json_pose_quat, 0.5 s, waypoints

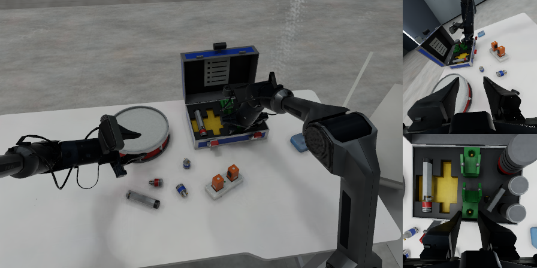R 473 -172 63, 31 12 -94, 13 -99 -8, 32. L 350 120 158, 44 -77 -46, -88 -29 -37, 50. Camera -107 13 723, 65 -8 -76, -10 -99 2
{"right": {"position": [0.473, -0.172, 0.063], "rotation": [0.052, -0.984, -0.057, -0.162], "gripper": 0.032}, "left": {"position": [0.350, 0.120, 0.158], "rotation": [0.160, 0.631, -0.574, 0.496], "gripper": 0.050}}

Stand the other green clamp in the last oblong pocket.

{"right": {"position": [0.469, -0.171, 0.058], "rotation": [0.025, -0.977, -0.064, -0.201], "gripper": 0.000}, "left": {"gripper": 0.051}}
